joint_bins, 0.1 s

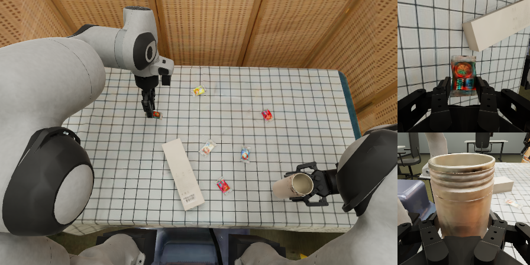R joints 6 22 -52 -141 41 78 138, 251 -316 148, -14 94 -30, 99 15 0, 63. L joints -8 19 -1 -110 -2 104 35, 497 170 162, -43 2 -90, -90 -6 43, 37. Camera 149 -17 863, 36 1 -93, 5 -100 1

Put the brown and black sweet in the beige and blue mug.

128 128 128 128 128 128 128 69 126 127 127 129 127 124 120 0
